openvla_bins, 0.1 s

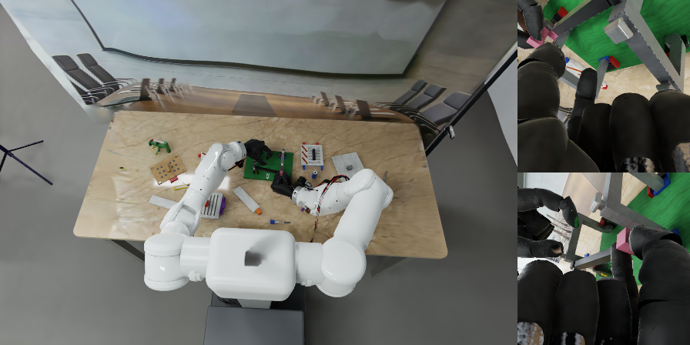R 100 8 1411, 7 -52 85, 100 4 -6, 10, tips 15 -135 183, 14 -155 183, -3 -130 114, 11 -124 105, 25 -126 96. L 36 -50 1388, 58 68 45, 40 -72 57, 25, tips -15 140 200, -14 163 188, -25 138 99, -4 131 97, 12 130 94. Camera 1308, -1 -47 -88

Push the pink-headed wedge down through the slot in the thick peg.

129 127 126 128 128 128 31 128 128 128 128 128 128 128 128 128 128 128 128 128 128 128 128 128 128 128 128 128 68 128 128 128 128 128 128 128 128 128 128 128 128 128 128 128
